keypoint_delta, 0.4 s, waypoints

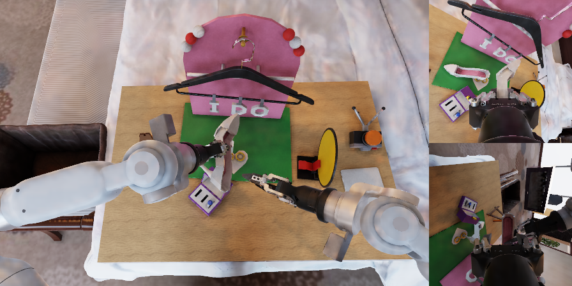R 72 685 211, -73 53 44, -55 -83 8, 64. L 6 721 308, 45 77 45, 83 -54 10, 25. Camera 1077, -2 91 41, 100 2 0

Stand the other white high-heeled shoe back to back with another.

R500500500502504499497496500 L511509507488511495511495497
